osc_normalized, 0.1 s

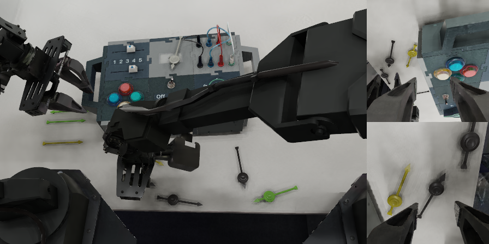R 99 154 60, 0 8 -100, -100 5 1, 40. L 216 258 147, -6 -41 -91, 99 -14 0, 39. Camera -105 6 706, 44 9 -90, 3 -100 -8

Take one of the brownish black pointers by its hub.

[-0.004, 0.000, -0.006, 0.000, 0.000, 0.000, -0.20, 0.000, 0.000, 0.000, 0.000, 0.000, 0.000, -0.20]
